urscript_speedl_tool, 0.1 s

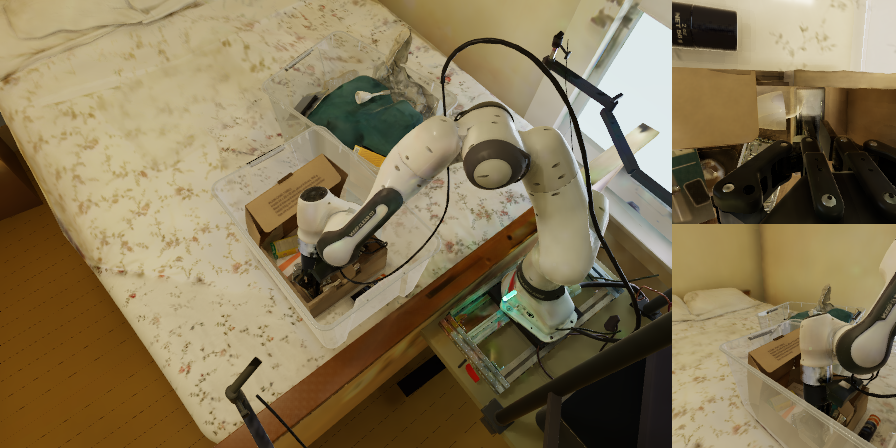R -60 1280 539, -2 94 -33, -76 -22 -60, 12. Camera 1262, 0 86 51, 100 0 0

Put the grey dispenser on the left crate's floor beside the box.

speedl(in_tool([0.000, -0.001, 0.003, 0.02, 0.00, 0.02]), a=5)
rq_move(221)
